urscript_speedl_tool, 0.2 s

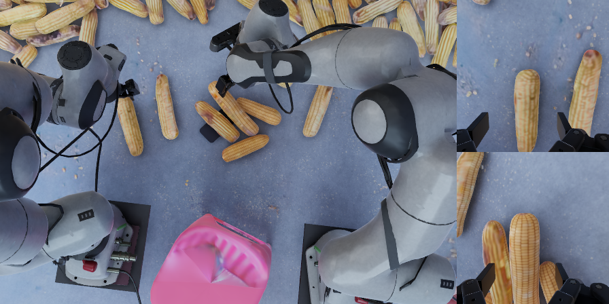R 9 1211 378, -26 93 -25, 72 36 59, 76. L -315 1165 323, -1 100 0, 95 1 30, 83. Camera 1304, 0 99 15, 100 0 0

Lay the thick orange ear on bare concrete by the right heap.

speedl(in_tool([0.001, -0.006, 0.076, 0.00, 0.00, 0.00]), a=5) # right
rq_move(36) # right
speedl(in_tool([0.000, 0.000, 0.000, 0.00, 0.00, 0.00]), a=5) # left
rq_move(14) # left
